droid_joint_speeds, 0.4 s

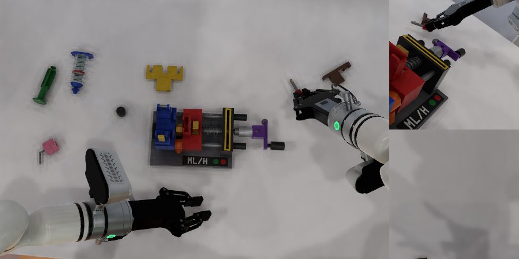R joints 33 88 -139 -72 -133 -27 20, 457 -180 36, 53 30 -80, -45 89 3, 11. L joints -4 -107 124 72 77 46 251, 239 5 48, 17 -83 -52, -77 -44 46, 26. Camera 158 9 917, 25 1 -97, 4 -100 0

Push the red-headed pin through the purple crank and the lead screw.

[-0.12, -0.09, 0.38, -0.15, 0.84, -0.30, 0.60, 1.00, 0.00, 0.00, 0.00, 0.00, 0.00, 0.00, 0.00, 0.59]
